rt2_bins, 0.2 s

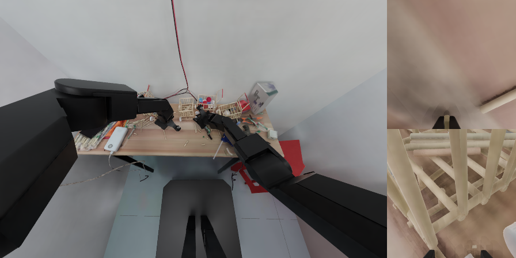R 633 10 22, 53 66 -53, 78 -62 1, 28. L 588 217 16, 18 31 -93, -86 51 0, 3. Base. Camera 218 27 608, 49 0 -87, -1 -100 0

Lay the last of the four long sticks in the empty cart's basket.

0 128 128 128 128 128 128 198 120 118 129 129 128 129 254 128 128 128
